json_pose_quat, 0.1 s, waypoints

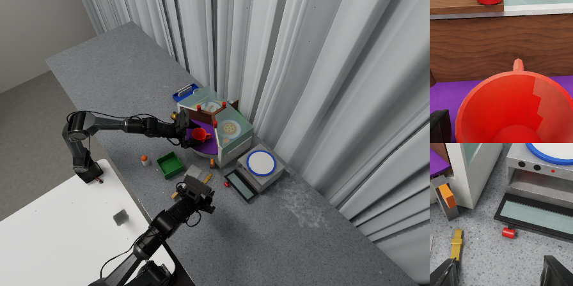R 307 -228 206, 77 24 -59, 30 -95 0, 49. L 456 13 145, 73 -47 -49, -55 -84 0, 80. Camera 111 -516 1065, 34 41 -84, 77 -64 0
{"right": {"position": [0.307, -0.228, 0.206], "rotation": [0.069, -0.882, -0.135, -0.447], "gripper": 0.049}, "left": {"position": [0.456, 0.013, 0.145], "rotation": [0.142, 0.827, -0.247, 0.485], "gripper": 0.080}}

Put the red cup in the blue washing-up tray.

{"right": {"position": [0.307, -0.227, 0.207], "rotation": [0.072, -0.881, -0.132, -0.448], "gripper": 0.050}, "left": {"position": [0.456, 0.012, 0.153], "rotation": [0.144, 0.823, -0.241, 0.494], "gripper": 0.082}}
